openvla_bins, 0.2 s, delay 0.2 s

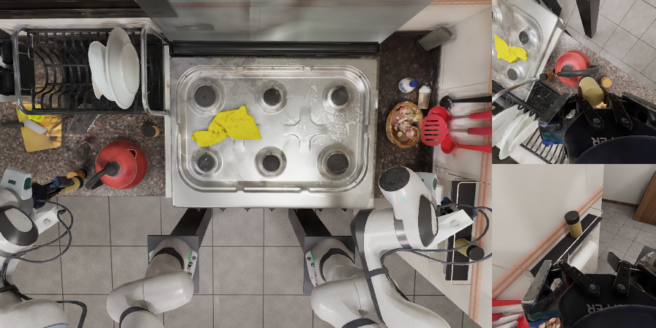R 545 182 1030, 63 44 64, -73 61 30, 82. L -559 67 1122, 22 -17 96, -82 51 28, 42. Camera 1372, 0 11 -99

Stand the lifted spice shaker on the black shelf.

115 118 131 139 119 144 238 148 126 120 131 137 128 6
